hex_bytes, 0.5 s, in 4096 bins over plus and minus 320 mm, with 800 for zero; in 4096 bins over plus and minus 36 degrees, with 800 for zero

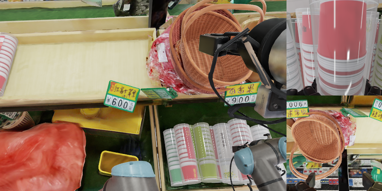R 168 239 311, -5 53 85, -100 0 -6, 88. L 459 857 312, 1 94 34, -100 0 3, 77. Camera 1046, 0 81 59, 100 0 0

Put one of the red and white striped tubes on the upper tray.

80080080080080080000082B9CA6589707F372E97D
